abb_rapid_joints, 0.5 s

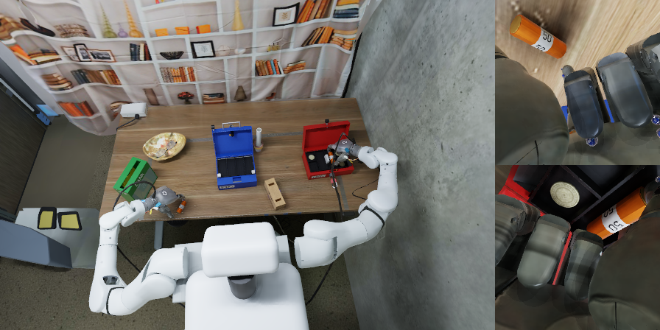R joints -14 -70 -55 -47 -28 49 6, 547 -508 66, 0 -1 -100, -100 -9 0, 61, tips -62 -126 238, -63 -202 236, -27 -142 136, -6 -143 132, 16 -145 129. L joints 86 48 -26 -104 52 -56 -20, 349 318 48, 0 0 -100, 88 -48 0, 82, tips -60 123 228, -61 220 228, -21 153 128, 0 156 123, 20 157 118. Camera -143 -14 1345, 47 -3 -88, -8 -100 -1
T_ROB_R: MoveAbsJ [-13.5,-70.4,-55.4,-46.9,-28.1,48.6,5.6], vmax, fine, tool0;
T_ROB_R: g_MoveTo 60.6;
T_ROB_R: Set_thumb [-61.6,-125.9,237.8];
T_ROB_R: Set_index [-62.5,-201.5,236.3];
T_ROB_R: Set_middle [-26.7,-141.9,136.4];
T_ROB_R: Set_ring [-5.7,-143.5,132.2];
T_ROB_R: Set_little [15.8,-145.2,128.5];
T_ROB_L: MoveAbsJ [86.2,48.3,-25.8,-104.2,52.5,-55.5,-19.7], vmax, fine, tool0;
T_ROB_L: g_MoveTo 81.8;
T_ROB_L: Set_thumb [-60.0,123.0,227.7];
T_ROB_L: Set_index [-60.8,220.4,227.7];
T_ROB_L: Set_middle [-21.4,153.1,127.5];
T_ROB_L: Set_ring [-0.4,155.9,123.1];
T_ROB_L: Set_little [20.2,157.3,118.2];

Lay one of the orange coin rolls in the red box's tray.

T_ROB_R: MoveAbsJ [-13.5,-70.4,-55.4,-46.9,-28.2,48.7,5.3], vmax, fine, tool0;
T_ROB_R: g_MoveTo 18.0;
T_ROB_R: Set_index [-62.5,-201.4,236.3];
T_ROB_R: Set_middle [-26.6,-141.9,136.5];
T_ROB_L: MoveAbsJ [86.0,48.2,-25.5,-104.3,52.6,-55.5,-19.6], vmax, fine, tool0;
T_ROB_L: g_MoveTo 84.5;
T_ROB_L: Set_thumb [-59.9,123.6,227.8];
T_ROB_L: Set_index [-60.4,219.6,227.9];
